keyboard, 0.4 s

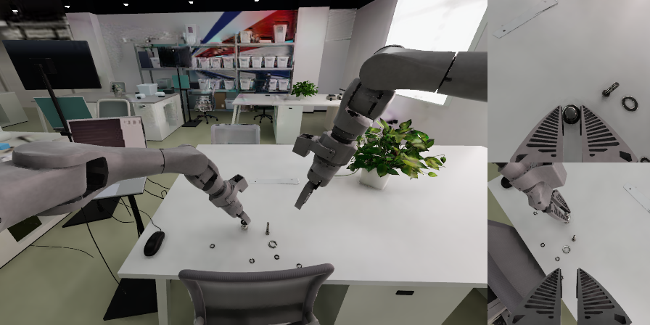R 180 391 493, -23 96 18, 63 0 78, 28. L 3 579 620, 38 86 33, 66 0 -75, 32. Base. Camera 630, 0 45 89, 100 0 0

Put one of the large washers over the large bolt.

L> d1 f5 z11
